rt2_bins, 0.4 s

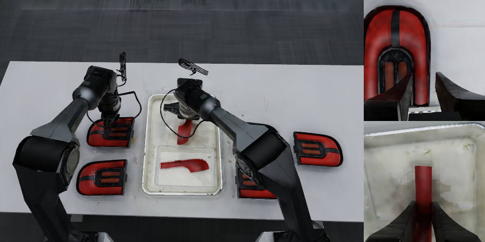R 407 -17 53, 19 -4 -98, -12 -99 2, 20. L 393 237 87, 3 10 -99, 100 -4 2, 31. Camera 1 -2 856, 43 1 -90, 0 -100 -2

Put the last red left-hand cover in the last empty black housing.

0 128 129 128 128 128 128 255 128 130 128 128 128 128 174
